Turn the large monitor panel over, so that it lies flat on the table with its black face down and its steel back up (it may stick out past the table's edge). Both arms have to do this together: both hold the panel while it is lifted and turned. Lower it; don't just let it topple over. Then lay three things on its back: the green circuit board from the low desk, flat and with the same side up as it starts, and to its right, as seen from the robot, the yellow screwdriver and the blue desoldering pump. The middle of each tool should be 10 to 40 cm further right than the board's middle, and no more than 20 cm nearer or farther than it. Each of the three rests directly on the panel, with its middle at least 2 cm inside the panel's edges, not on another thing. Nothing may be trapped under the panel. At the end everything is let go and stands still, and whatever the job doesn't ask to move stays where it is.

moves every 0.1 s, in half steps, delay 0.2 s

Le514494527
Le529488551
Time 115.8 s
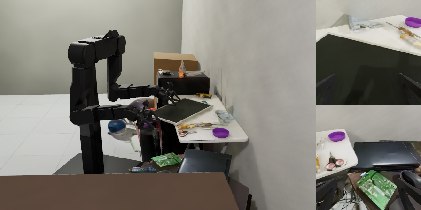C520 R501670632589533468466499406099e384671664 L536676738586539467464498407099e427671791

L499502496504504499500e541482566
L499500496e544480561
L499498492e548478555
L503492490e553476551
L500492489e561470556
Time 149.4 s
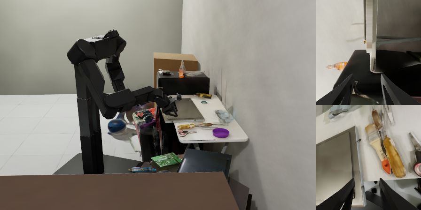C520 R531673680562574527497536407041e443632620 L488690801600500499500600500043e421635846

R536508465471486513500
R534506481476486511500
R530506489479488508500
R517506489487496505500
R514506491489496504500
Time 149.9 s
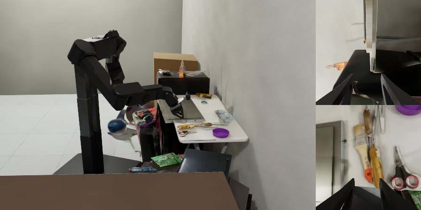C520 R538674672549586516508513401041e454619620 L488690801600500499500600500043e421635846

R512506493489492504500
R519502493489492504500
R521498492487494505500
R520500491487494505500
R517502494489494504500
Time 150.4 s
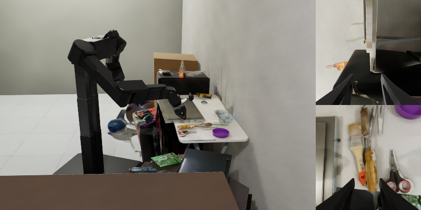C520 R541675670544589511513506401041e458615622 L488690801600500499500600500043e421635846

R511502494492498501500
R506502498
hold
hold
R513522501497494499493
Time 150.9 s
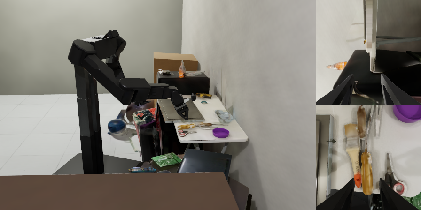C520 R543676668542591507516501401041e461612624 L488690801600500499500600500043e421635846

R522538502500492500493
R520546497
R512542493
R504542499
R499542503
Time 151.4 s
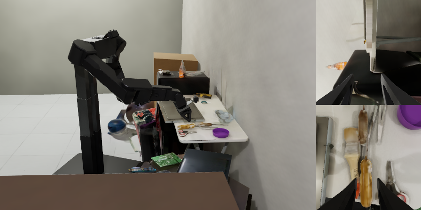C520 R548680669543590509520500402034e463613627 L488690801600500499500600500043e421635846

R498538505
R497532503
R494526502
R495526504
R496528506
